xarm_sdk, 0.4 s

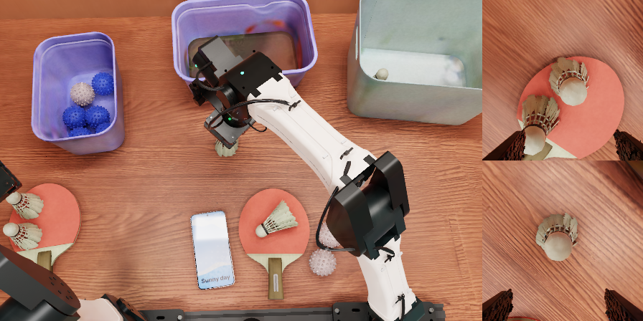R 379 41 132, 16 12 -98, 73 -68 3, 56. L 242 480 142, 15 14 -98, 69 -72 0, 56. Camera 20 34 893, 35 -1 -94, -3 -100 0
right.set_servo_cartesian([378.5, 41.2, 131.6, 178.0, -11.5, 47.2])
right.set_gripper_position(507)
left.set_servo_cartesian([242.2, 479.7, 141.9, 179.8, -12.1, 43.9])
left.set_gripper_position(505)

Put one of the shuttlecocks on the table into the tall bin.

right.set_servo_cartesian([383.6, 48.4, 111.7, 177.9, -11.8, 47.5])
right.set_gripper_position(509)
left.set_servo_cartesian([248.8, 481.5, 121.8, 179.8, -12.5, 43.5])
left.set_gripper_position(506)
